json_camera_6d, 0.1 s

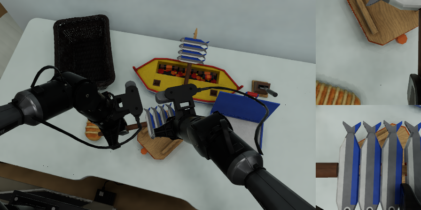R 49 53 648, -17 6 98, 97 -19 18, 19. L -90 61 641, 31 39 87, 25 85 -47, 13. Camera 823, 0 -37 -93
{"right": {"position": [0.049, 0.053, 0.648], "rotation": [-0.198, -0.980, 0.022, 0.965, -0.191, 0.177], "gripper": 0.019}, "left": {"position": [-0.090, 0.061, 0.641], "rotation": [0.917, -0.364, -0.162, 0.253, 0.845, -0.471], "gripper": 0.013}}

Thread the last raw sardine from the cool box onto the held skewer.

{"right": {"position": [0.049, 0.053, 0.648], "rotation": [-0.196, -0.980, 0.023, 0.966, -0.189, 0.177], "gripper": 0.032}, "left": {"position": [-0.090, 0.061, 0.640], "rotation": [0.918, -0.361, -0.167, 0.247, 0.847, -0.470], "gripper": 0.000}}
